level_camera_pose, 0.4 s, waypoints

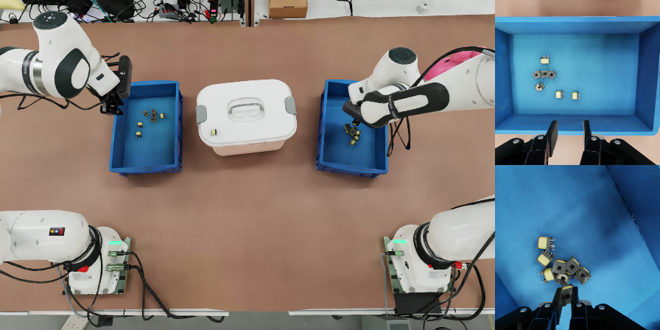R 403 979 535, 1 100 0, -80 1 60, 15. L -419 828 503, 0 100 -1, 6 -1 -100, 34. Camera 1040, -1 94 35, 100 1 0
R601745384501600500420501560015 L395707376500600499506499400034

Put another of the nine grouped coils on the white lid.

R570717377500600500437500578000 L395707376500600499506499400033
